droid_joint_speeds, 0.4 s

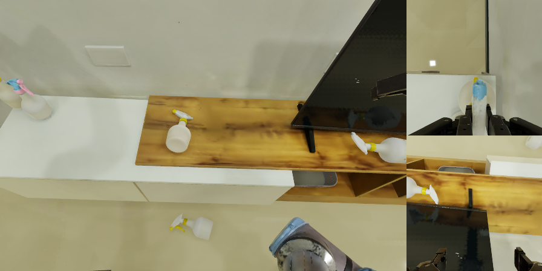R joints 45 -128 110 -95 -71 -41, 370 -412 859, 49 -3 -87, 1 100 -3, 88. L joints 111 -43 42 -91 -90 115, 712 761 628, 2 0 -100, 100 -7 2, 19. Camera 74 9 1187, 53 -4 -85, -4 -100 2

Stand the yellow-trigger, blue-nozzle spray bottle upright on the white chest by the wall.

[0.00, 0.00, 0.00, 0.00, 0.00, 0.00, 0.00, 0.01, 0.01, 0.01, -0.01, -0.01, -0.01, 1.00]
